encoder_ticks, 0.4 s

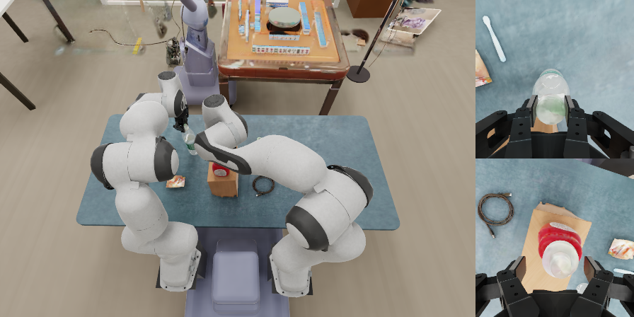R joints 34 -11 7 -130 2 119 157, 363 71 300, -1 1 -100, -30 95 1, 70. L joints -1 9 4 -120 -1 128 -119, 568 275 219, 0 0 -100, 97 -23 0, 32. Camera -185 -37 1224, 50 3 -87, 4 -100 -1
2434,1925,2125,570,2074,3402,3834,70,2031,2145,2096,687,2038,3505,698,32

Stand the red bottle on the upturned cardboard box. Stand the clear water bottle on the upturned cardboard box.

2432,1928,2127,581,2065,3393,3840,70,2031,2145,2096,687,2038,3505,698,0
